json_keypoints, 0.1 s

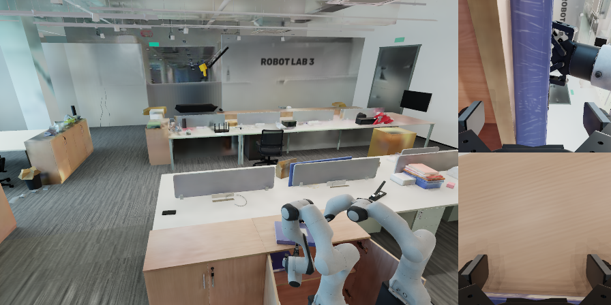R 749 92 430, 51 -8 -86, -25 -97 -6, 85. L 467 207 431, 89 -46 0, 0 0 100, 85. Camera -791 967 1750, 91 -17 -37, -19 -98 0
{"right": {"points": [687.8, 101.5, 532.9, 762.2, 142.5, 433.2, 735.5, 41.3, 426.8]}, "left": {"points": [361.1, 262.8, 430.9, 467.2, 207.2, 483.8, 467.5, 206.9, 378.9]}}

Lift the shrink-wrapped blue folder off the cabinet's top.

{"right": {"points": [636.1, 108.7, 536.9, 710.0, 149.6, 436.8, 681.3, 49.0, 429.4]}, "left": {"points": [361.2, 261.8, 431.4, 467.1, 205.9, 484.2, 467.4, 205.6, 379.3]}}
